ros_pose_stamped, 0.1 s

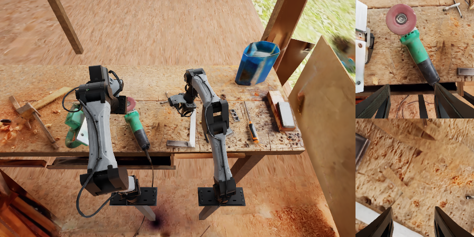R 411 -16 92, -20 38 -90, 92 40 -3, 47. L 278 243 300, 45 1 -89, -1 -100 -1, 51. Camera -184 4 918, 56 0 -83, 0 -100 1
right_pose: {position: {x: 0.4111, y: -0.0163, z: 0.0921}, orientation: {x: -0.537, y: -0.814, z: -0.108, w: 0.193}}
right_gripper: {position: 0.0469}
left_pose: {position: {x: 0.2776, y: 0.2428, z: 0.2999}, orientation: {x: -0.972, y: 0.006, z: -0.234, w: 0.005}}
left_gripper: {position: 0.0511}

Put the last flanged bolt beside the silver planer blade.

right_pose: {position: {x: 0.3910, y: 0.0600, z: 0.1124}, orientation: {x: -0.513, y: -0.830, z: -0.126, w: 0.176}}
right_gripper: {position: 0.0468}
left_pose: {position: {x: 0.2776, y: 0.2426, z: 0.2999}, orientation: {x: -0.972, y: 0.007, z: -0.233, w: 0.004}}
left_gripper: {position: 0.0513}
